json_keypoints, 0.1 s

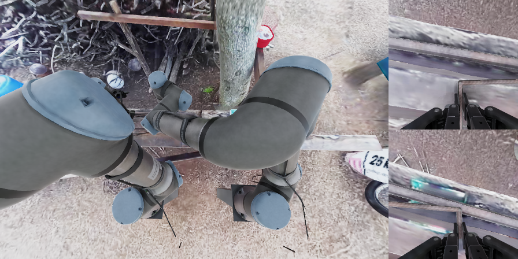R 468 173 15, 0 -1 -100, 28 -96 1, 9. L 426 423 20, -1 0 -100, 18 -98 0, 8. Camera 76 9 754, 38 2 -93, 3 -100 -2
{"right": {"points": [468.5, 173.7, 135.5, 464.3, 186.5, 15.4, 472.4, 159.0, 15.6]}, "left": {"points": [426.8, 423.1, 139.5, 428.6, 408.6, 19.6, 423.6, 436.7, 19.5]}}

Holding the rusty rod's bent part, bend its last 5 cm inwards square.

{"right": {"points": [468.6, 171.4, 136.5, 466.2, 180.5, 16.4, 470.7, 161.0, 16.5]}, "left": {"points": [426.9, 417.3, 139.5, 428.0, 407.0, 19.5, 424.5, 426.7, 19.5]}}
